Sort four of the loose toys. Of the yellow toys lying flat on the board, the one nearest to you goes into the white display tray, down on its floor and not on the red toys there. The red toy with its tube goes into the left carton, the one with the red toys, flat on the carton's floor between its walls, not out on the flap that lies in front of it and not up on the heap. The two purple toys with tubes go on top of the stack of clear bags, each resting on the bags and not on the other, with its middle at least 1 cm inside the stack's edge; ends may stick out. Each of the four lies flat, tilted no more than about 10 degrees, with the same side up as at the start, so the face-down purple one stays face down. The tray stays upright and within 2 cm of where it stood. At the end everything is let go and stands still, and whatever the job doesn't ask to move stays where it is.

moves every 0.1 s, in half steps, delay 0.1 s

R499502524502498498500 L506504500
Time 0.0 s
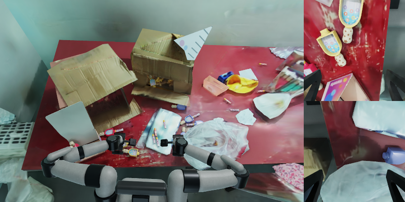C557 R545796350503600504508496600089e594709291 L452798354501600502494502400089e394710303

R497504550506496494500 L510506503500502500500
R496504572508492492500 L518514505500504500500
R492502579508490492500 L520520505500504502500
R498504568508494492500 L520518503500504502500e517502525
R497506566508494492500e476508541 L522520503500504500493e519500527
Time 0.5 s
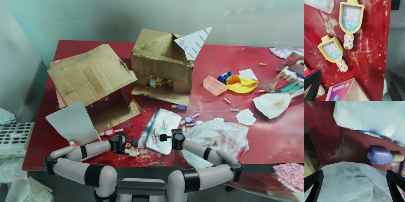C557 R545797363509599508503491600089e591712299 L456801354501600502491502400089e396713306

R502508570507492490500e474508541 L527516511500506500493
R504508576509490487500 L535514514502508500500
R504514570509488489494 L534520508500508500500
R508518568509490487494 L530524504500506500500
R514518569509492487500 L528524507500506500500
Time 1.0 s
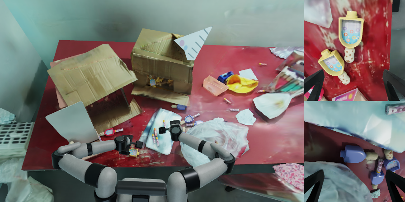C557 R547799381517597518495483598085e585715308 L463806355502600501486501401082e400716313

R516520567509490487495 L526524503498506502494
R519524565509488487495 L524522505500504502494
R523524565509488487500 L522518505500504502500
R529528563511488487492 L520516503
R533530560513488485493 L514514505500502500500
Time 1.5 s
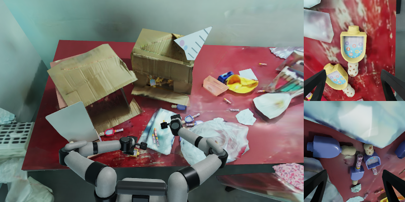C557 R553803397525593527483477596076e581720314 L470811356502600501481501402076e404721318

R537532554513490485500 L514514503
R520522533508494492500 L506508504
R517518525508494494493 L506504504500502502500e511496509
R520518529508492494493 L502504504
R529522527508494492495 L504504504
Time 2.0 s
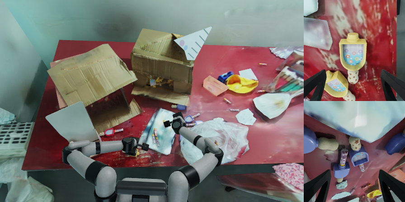C557 R560809407531588537473471592065e578724317 L472814355501600499479499402076e406724320

R525520519506494494500 L506498508
R513516515506494496500 L502500506
R511512513506496496500 L500500506
R511510511504498496500 L498500506
R509510510 L498498506
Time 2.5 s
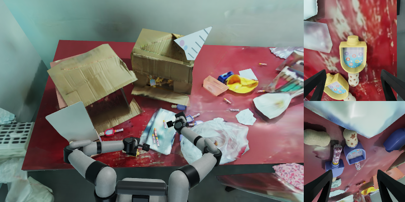C557 R565812411534584542468469590063e577727317 L473815355501600499478500402076e407724320

R507508510504498498500 L498498506
R507508510504496498500 L498498506
R506510508 L498498504
R510508507504498498500
R506504508
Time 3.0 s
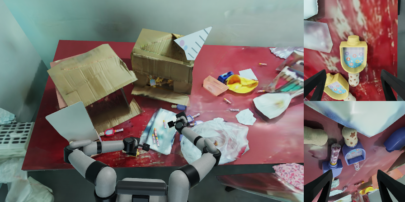C557 R567813413535583543466468588063e577728318 L473815355501600499479500402076e408724321

R502506502
R502504502
hold
hold
hold
hold
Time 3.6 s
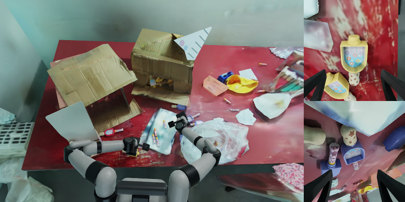C557 R568814413535583544465467588063e576729318 L473815356501600500479500402076e408724321

hold
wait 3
R498518504502502498500 L500516500
R498534506506504496500 L500532500
R490556509506506498500 L500550500
R487568511506506498500 L500562496
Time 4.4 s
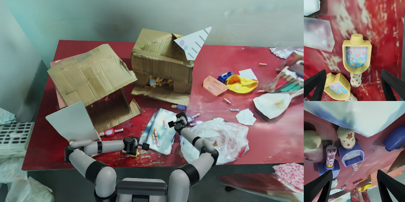C557 R568818415538580546466465587063e574732319 L472818357500600501480501402076e408726321

R487558513 L504556494
R484548509 L506546492
R489530511 L508532496
R493520510 L506526496
R494516504500498502475 L504514496500502498483
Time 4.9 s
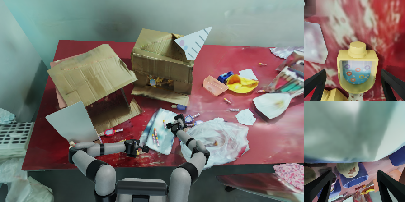C557 R567829418540579547468463587063e567742322 L472828357500600500481500402076e410733322

R494512502500498502475 L504508496500502498483
R498508500500500500461 L504504498500502498469
R498502500500500500477 L504502498500502498479
R496500500500500500487 L502502498500502498487
R496500500500500500490 L504502498500502498488
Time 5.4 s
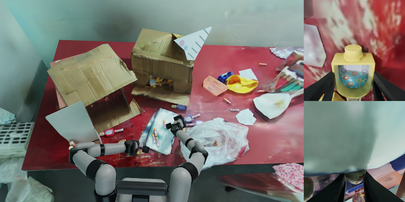C557 R566831419539579548468463587023e565743323 L472830357500600500480500402049e410734322

R498500500500500500490 L504502496500502498488
R498500500500500500490 L502502496
R500484500 L502488498
R500470500 L500472498
R494450500 L494450498
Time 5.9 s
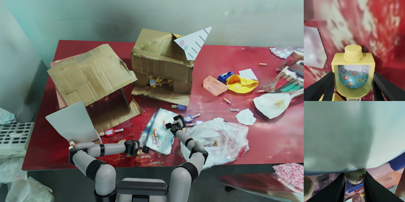C557 R565830419538579548468462587023e566743323 L473829356502600500479501402049e410733321

R496436502 L484438503
R492446504 L476448505
R492462502 L474464503
R496486496 L484482501
R500498492 L494490498
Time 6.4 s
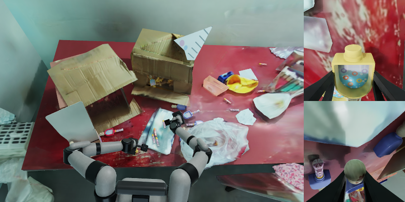C557 R562819420538578550467461586023e569736323 L470819356502600501479501402049e406726319

R506502494 L498494498
R506502494 L498494498
R504500496 L498496498
R504500496 L498496498
R504500496 L498496500
hold
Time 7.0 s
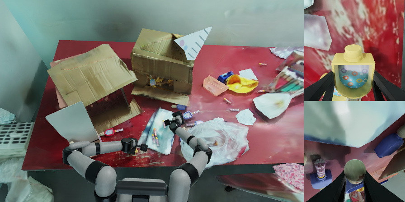C557 R562819420539578549468462587023e569736323 L470819356501600500479500402049e406725319

hold
hold
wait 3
R482498497 L479500485500494502490
R464496494 L458502472502486502490
R448496495 L438506463504478502490
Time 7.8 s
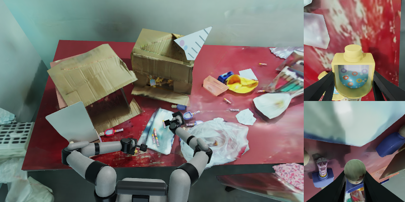C557 R562819419540579548469463587023e569736323 L468817355501600500481500402049e405724318

R440494497 L430512458504476502490
R452494498 L446510467502482502490
R454492498 L445508473504482502490
R452492498 L439506473506480502490
R440492497502496500490 L426510462504478504490
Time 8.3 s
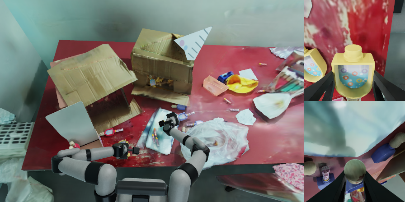C557 R551818417540579547469463588023e566736324 L455818347501600504498504400049e397721308

R452494500 L449508477502486504490
R456492502 L453506482504486502490
R456492502 L443504485506482500490e488466469
R444494501500496498490 L423510474504476502490e488456461
R454494502 L445506485502484504490
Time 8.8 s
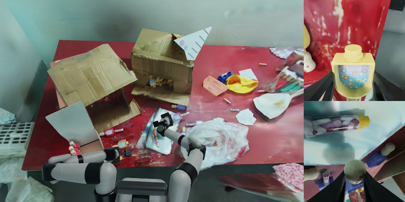C557 R539817415538579547468463587023e562737326 L441819341500600507514507401049e392716299

R462494504 L448502497504486502490
R460494506 L440504501506484500490
R442496505502496498490 L414508498506478504490
R433496512504492500490 L414510508504480504490
R441498519504494498490 L425508520504484502490
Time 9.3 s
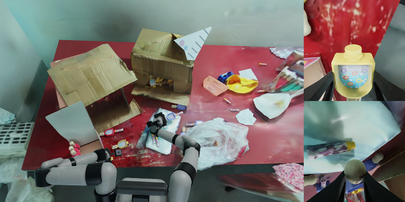C557 R527816416537579549465463586023e555738329 L426820340497599510528510405049e390709292

R449502523502496498490 L425506530504484502490
R457510528500494500490 L436508535502486502490
R468518534500492502490 L444510545500490502490
R482520541502494500490 L455508554
R490524533 L471512556500498498490
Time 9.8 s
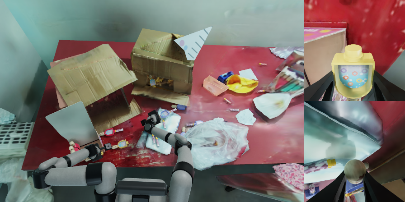C557 R518818422536578551461464585023e545740332 L409820350494599512539514409050e390708291

R491524520 L479514549
R487522513 L484514543
R493518512 L488512535
R496510508 L493510520
R494510504 L497516512
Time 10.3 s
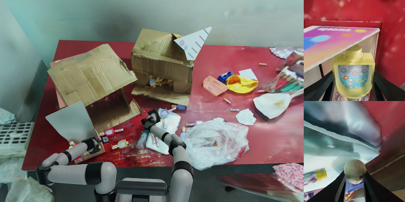C557 R518823426537578551461464584023e538743333 L403822361494599512540513409049e390712296

R494508506 L498522508
R496510506 L495522510
R498510506 L498518508
R498508504 L496516508
R496508502 L500516504
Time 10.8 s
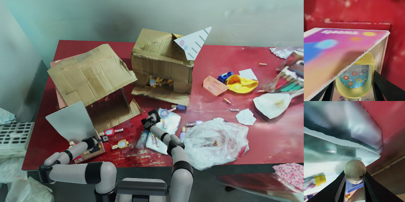C557 R518824427537578551460464584023e536744333 L402825364494599512540513409050e391715298

R494510504 L500518502
R496510504 L500518500
R496510502 L498516500
R494506502 L498510502
R496504502 L500506502
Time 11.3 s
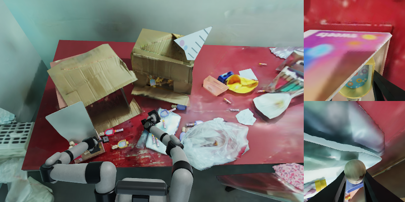C557 R518826427536578551460463584023e535745332 L403828363495599511540512409050e391716299

R496502502502498502516 L498504504502502502515
R498502502502498502516 L498504504502502502515
R498502502502498500513 L498504502502500502513
L498504502
hold
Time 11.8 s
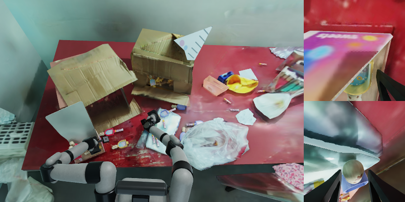C557 R517826428536578552460463584037e535745332 L403828364495599512540513409063e391717299

hold
hold
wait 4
R502486496500500500509 L504480496
R505470490500500500509 L505458490
R509458486498500500514 L516454465
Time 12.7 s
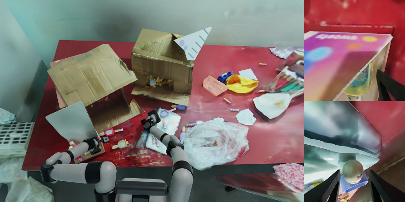C557 R516825427535578553459462583043e536745332 L403827364495599512539514409064e391716298

R517452489500502500510 L519460445
R518452491500502498506 L527470433
R537470486494506496500 L539470444498502498500
R561484485488512497500 L548464459500506498500
R575492484486514497500 L554462467502506498500
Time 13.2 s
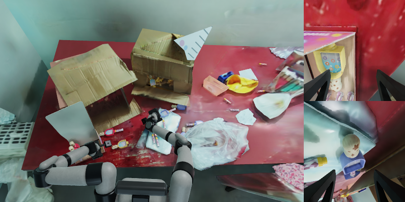C557 R520816425535578551460463584054e546739332 L411818353496599513538513408064e390708292

R575498482486512497500 L556470491500506498500
R569500482486512499500 L557474515500508498500
R569500482486512499500 L566476529500512496500
R571500484488514499500 L564482545500512496500
R569498486488514499500 L553490557500510498500
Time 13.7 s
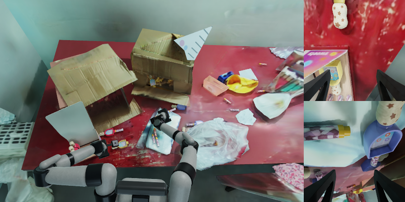C557 R538816421542582539468473591054e553735331 L424812354498599514531514406064e391707294

R567500484486512499500 L547494564500508498500
R546498490490508499500 L528496537
R550498489492510498500 L524500541500504498500
R557500485488512499500 L521506551500504498500
R567498482486514499500 L528504571
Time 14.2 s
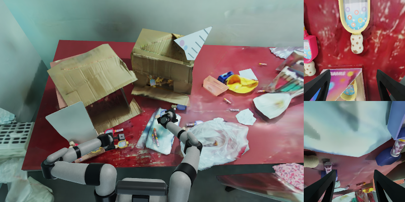C557 R551817418545584529475481595054e557733330 L432811367500599515526514405064e393714303

R552496489492510498500 L526502537
R550496489492510498500 L522506539498504498500
R551500487488510501500 L515508553
R565500485486514499500 L522508573500504500500
R547498488492510498500 L526502543500506498500
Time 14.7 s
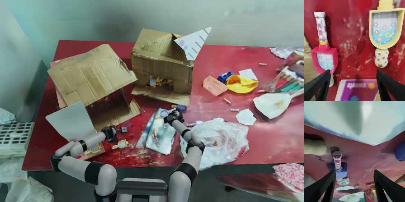C557 R564817416548586518482489598054e560732329 L436814381499599515525515404064e398720311

R539498488492508498505 L522504533500506496496
R536498490492508500505 L514506535
R538498490492510500500 L510504542
R532498490492508500500 L516506531
R518498493494504500500 L513502517
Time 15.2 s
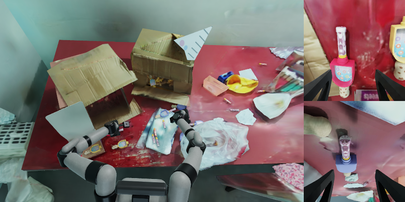C557 R576817414550586510489495599058e561731329 L439815391501599516523515404060e402724317

R510498493 L509500514
R508498496496502500500 L507502514
R508498496 L507502516
R512498495 L509502512
R508498496496502498500 L509502510
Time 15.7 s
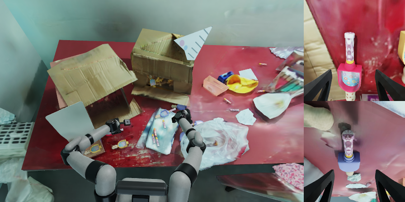C557 R578818413549587507490497599058e560731329 L440816395501599516523515404060e405726320

R510498495 L507500510
R510498495496504500500 L507500510
R504498496 L505500510
R504496496 L506498506
R500498496 L504498500
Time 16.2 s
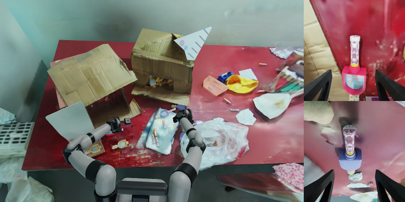C557 R581817413550587506492498600058e560731329 L440816398501599516523515404060e406727321

R498500496 L504498498
L504498498
L504498498
L504498498
hold
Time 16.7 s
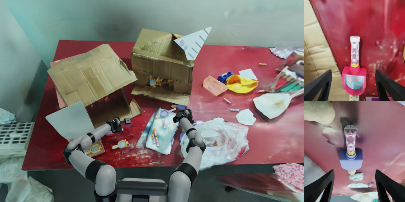C557 R581817412550587505492499600058e560731329 L440817398501599516523515404060e407727321

hold
R500516498500500498491 L500516502500502500489
R502532496500500498491 L498532506500502500489
R502554496500500500485 L499548510500500500485
R500568496500498500491 L500562506498498500491
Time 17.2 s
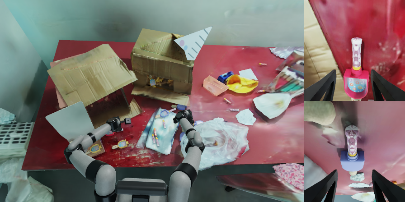C557 R582820412551586504493500600047e558733330 L440819399501599516521515403046e408729322

R496560496500498500495 L502556506500500500495
R488552499 L504544506
R488536503 L500530508
R492528502 L498522508
R492518500500498502487 L500514504502498500487
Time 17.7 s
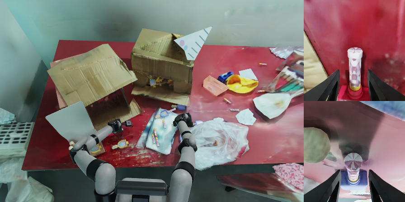C557 R582831411551586504493500600039e551740332 L440830400501599514521514403038e411735324

R496510500500498500487 L500508502502498500487
R498504502500498500473 L500502502502500500474
R496504500500500500482 L498500504500500500482
R498504498500500500490 L498500504500500500490
R500504498502500500491 L498500502502500502490
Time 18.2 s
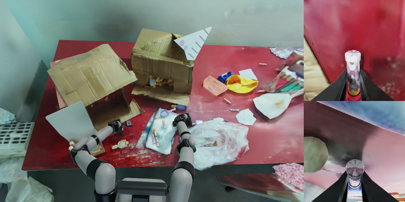C557 R582832412551586504492500600017e550741332 L440831401502599515522514403017e411736324

R500504498500500500491 L500500500502500502490
R500486500 L500486504
R502472498 L503470510
R498450502 L503452522
R499428512 L504436534
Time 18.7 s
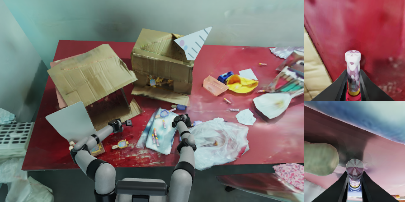C557 R579832410550587503491502600017e551739332 L441829402502599516521515403017e412736324

R497432512 L498448530
R492452506 L493462524
R496478498 L493482510
R502492496 L496494502
R506496496
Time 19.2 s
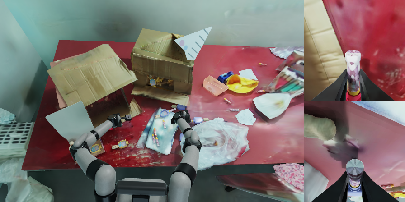C557 R577821412550586505491500600017e556732331 L440820407501599516522515404017e412731326

R504498496
hold
hold
hold
hold
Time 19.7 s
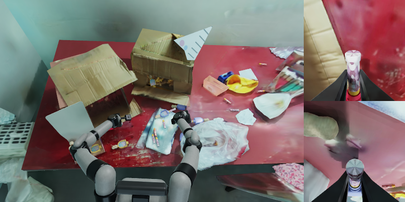C557 R578821411551586504492500600017e556732331 L440820407501599515522515403017e412731326

hold
hold
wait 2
R478500495500492500490 L501502510
R453498490500484500490 L501504518502500500490
R435498487500476502490 L503504526506500502490
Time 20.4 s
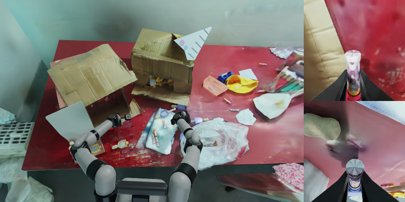C557 R575821410551586506488500599017e557731330 L439820408500599516522515404017e413731327

R433492487502472502490 L507508526
R443492489502476500490 L505508524504502500490
R447492491502472500490 L502508534508500502490
R439492489502466502490 L498510544510500503490
R452494494502474502490 L504512532508502502490
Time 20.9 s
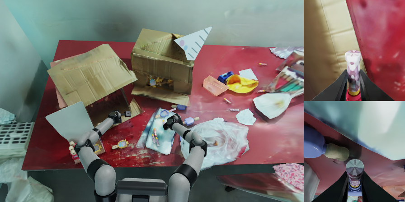C557 R559820406548586516466502594017e562727327 L438820417498598521523521405017e417733329

R456494496502472500490 L500512534508502502490
R454494494504466500490 L488512547512500503490
R445494491502456502490 L473508549514500505490
R454494494502456502490 L470508540512500505490
R474490497504460500490 L463508526510500503490
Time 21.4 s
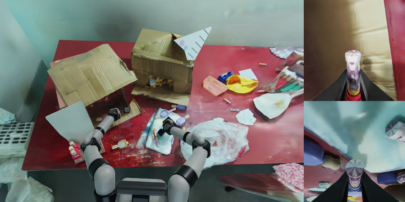C557 R546820402540587528440502580017e565723325 L434820428494595530522530407017e423736333

R482492497502460500490 L459506518510500503490
R484496497502458502490 L467514514508502502490
R488496499502458502490 L475524513
R492506496502460502490 L484528509
R490512497502462502490 L506526508
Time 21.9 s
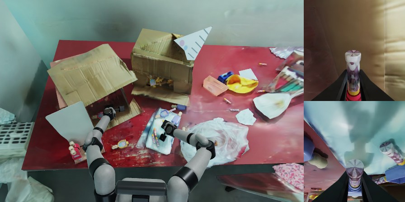C557 R542820400527587541416501554017e569719323 L424822433492593535522536409017e426738334

R492528498502474500490 L512520505
R496536500500484500490 L510518501
R498536502500492500490 L506518500
R488534497500494502490 L506518500
R488520501 L504512500
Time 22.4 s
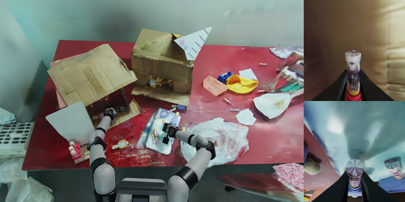C557 R542825400521587545409501541017e569721322 L424826434492593535521536409017e430740335

R494510502 L506506500
R496502502500498502515 L504504500502500500516
R494502502500498502515 L504504500502500500516
R494502504500498502513 L502504500502500500513
R494502504 L502504498
